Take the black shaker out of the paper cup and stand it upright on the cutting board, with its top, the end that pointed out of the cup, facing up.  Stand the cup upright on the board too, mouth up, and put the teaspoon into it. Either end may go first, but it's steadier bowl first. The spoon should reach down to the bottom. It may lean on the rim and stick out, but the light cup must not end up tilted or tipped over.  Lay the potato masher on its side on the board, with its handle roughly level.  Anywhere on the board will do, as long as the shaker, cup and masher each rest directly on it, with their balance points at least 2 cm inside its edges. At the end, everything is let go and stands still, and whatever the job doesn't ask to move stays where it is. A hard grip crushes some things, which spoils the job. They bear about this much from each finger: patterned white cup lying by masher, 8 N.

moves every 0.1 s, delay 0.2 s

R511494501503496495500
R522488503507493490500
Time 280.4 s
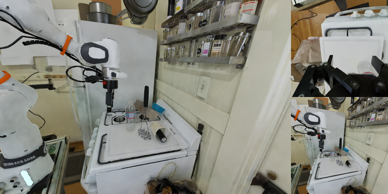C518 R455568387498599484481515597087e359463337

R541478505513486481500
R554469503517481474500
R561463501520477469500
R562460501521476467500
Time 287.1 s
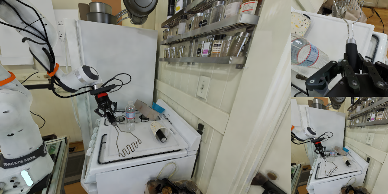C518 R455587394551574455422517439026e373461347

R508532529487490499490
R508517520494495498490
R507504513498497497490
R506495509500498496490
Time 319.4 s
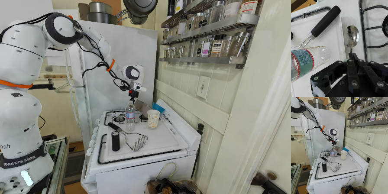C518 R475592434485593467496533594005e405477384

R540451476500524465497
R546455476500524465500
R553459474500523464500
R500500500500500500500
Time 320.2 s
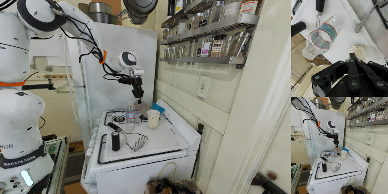C518 R494570425519590462544527586000e399468373

R499498501
R499498501
R499498501
R499498501
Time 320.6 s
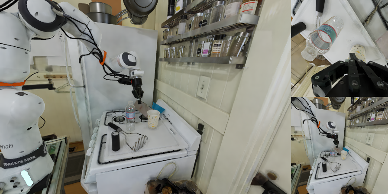C518 R493571425519590461544527585000e399469373

R499498501
R499498500
hold
hold
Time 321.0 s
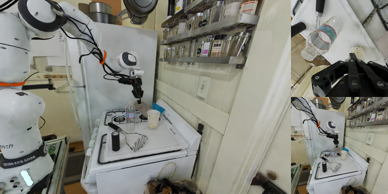C518 R493570426518590462543528586000e399469373

hold
hold
R496509505504505499540
R493519511508509499540
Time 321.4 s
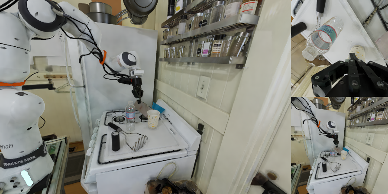C518 R493570426518590461543528586000e399469373

R486536521515518499540
R482551530520524498533
R480561534523529497524
R479564535524531497515
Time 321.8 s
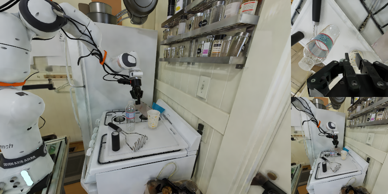C518 R490575430513594468551521583024e399469374

R481556530522528497507
R483546524519524497500
R490529513513516498500
R495515506508510498500
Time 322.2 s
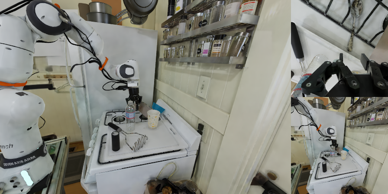C518 R484592440508599486572504569044e400471378

R498506502505506498500
R500502502504504498500
R499502501504503499500
R499502501503503499500
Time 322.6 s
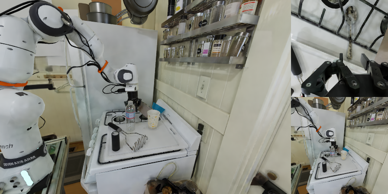C518 R482597442507599491578500562044e400472379

R498502500503502499500
R498500499
R497499499
R497497499
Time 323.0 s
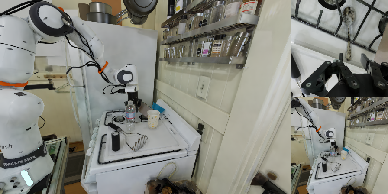C518 R482598443508599493580498560044e400472379

R499497499
R500498499
hold
hold
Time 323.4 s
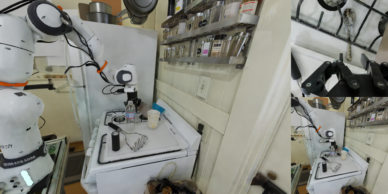C518 R481597443508600495580497560044e400471377

hold
hold
R504509498499499499486
R506517496499499499486
R510528494499498498488
